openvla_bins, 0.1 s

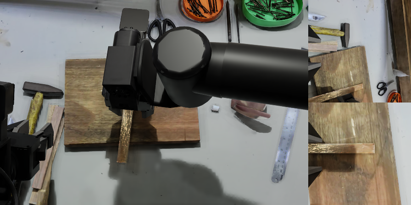R -43 13 753, -1 34 94, 100 9 -3, 40. L -205 49 663, 9 -30 95, 99 13 -6, 34. Camera 796, 0 -34 -94

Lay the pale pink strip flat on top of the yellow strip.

130 127 126 128 128 128 99 126 127 130 127 126 129 79
